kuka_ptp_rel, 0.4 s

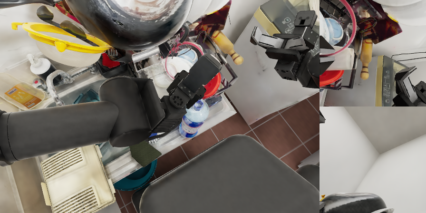R joints -53 -104 92 -120 -141 -1 93, 306 -356 406, 35 59 73, 75 30 -59, 106. L joints -105 18 -107 -125 102 15 37, 337 -192 279, 39 -76 -52, -92 -34 -19, 6. Camera 159 36 792, 27 -15 -95, -49 -87 0

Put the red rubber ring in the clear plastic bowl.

R: GRIP(106.6)
L: PTP_REL {A1 -0.03, A2 -3.07, A3 1.17, A4 0.71, A5 2.05, A6 -0.03, A7 2.25}
L: GRIP(0.0)
